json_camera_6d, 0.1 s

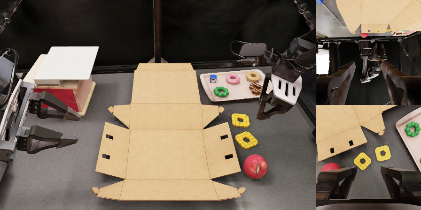R 245 9 609, -25 62 75, 37 -65 66, 46. L -154 40 468, 94 16 31, -11 -71 70, 46. Camera 530, 0 -73 -69
{"right": {"position": [0.245, 0.009, 0.609], "rotation": [-0.894, -0.443, 0.069, 0.374, -0.652, 0.659], "gripper": 0.046}, "left": {"position": [-0.154, 0.040, 0.468], "rotation": [-0.333, 0.686, 0.647, -0.109, -0.709, 0.697], "gripper": 0.046}}

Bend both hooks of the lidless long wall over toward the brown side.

{"right": {"position": [0.231, 0.014, 0.594], "rotation": [-0.936, -0.347, -0.064, 0.198, -0.664, 0.721], "gripper": 0.046}, "left": {"position": [-0.149, 0.045, 0.469], "rotation": [-0.423, 0.551, 0.719, -0.023, -0.800, 0.599], "gripper": 0.046}}
